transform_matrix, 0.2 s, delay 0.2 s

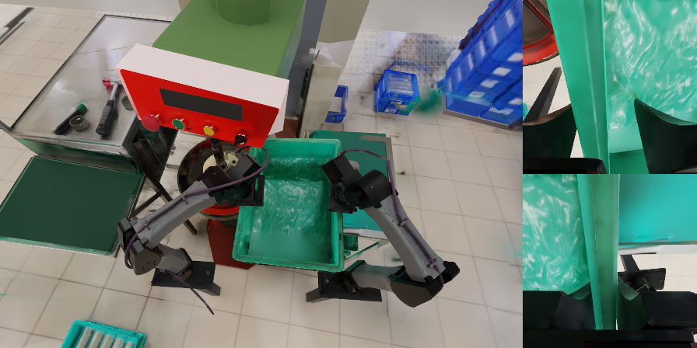R 192 -205 254, 40 -7 -92, -9 -100 4, 17. L 212 69 208, 37 -28 -89, -9 -96 26, 69. Camera -126 21 976, 51 2 -86, 6 -100 1
right matrix: 0.914 -0.085 0.397 0.192 -0.064 -0.996 -0.067 -0.205 0.401 0.036 -0.915 0.254; gripper: 0.017
left matrix: 0.925 -0.087 0.369 0.212 0.020 -0.961 -0.276 0.069 0.379 0.263 -0.887 0.208; gripper: 0.069

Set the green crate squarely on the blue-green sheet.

right matrix: 0.911 -0.083 0.403 0.192 -0.064 -0.996 -0.062 -0.204 0.406 0.031 -0.913 0.256; gripper: 0.000
left matrix: 0.907 -0.071 0.415 0.222 0.013 -0.980 -0.198 0.082 0.420 0.185 -0.888 0.202; gripper: 0.070
